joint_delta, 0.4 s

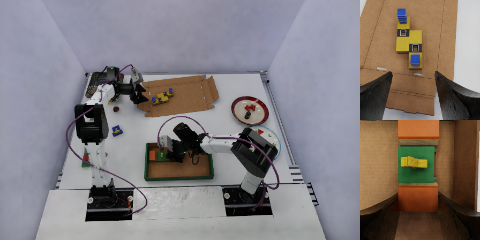R joints 51 100 48 2 -28 -30, 195 36 21, -1 73 -69, 100 2 1, 48. L joints -1 129 104 -31 60 53, 517 167 102, 27 -87 -41, -96 -29 -1, 64. Camera -158 4 953, 51 -2 -86, -3 -100 1

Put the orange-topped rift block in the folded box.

R499500498500496502511 L500500500500500500478
